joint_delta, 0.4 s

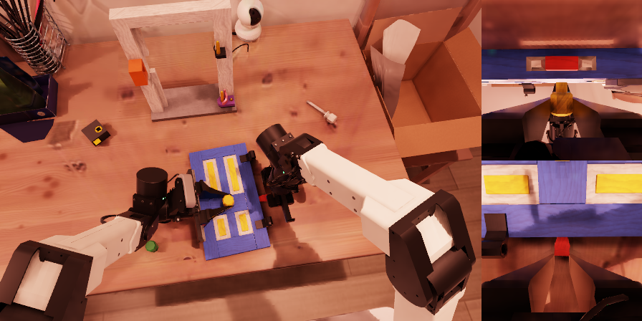R joints 24 121 87 -52 -8 111, 365 -114 19, -1 17 -99, 100 4 0, 17. L joints -23 123 59 25 58 36, 361 -8 42, 5 -94 -34, 100 5 1, 26. Camera 152 -4 752, 40 -7 -91, -16 -99 0

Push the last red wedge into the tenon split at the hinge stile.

R498496492507499502514 L500507495478480501474
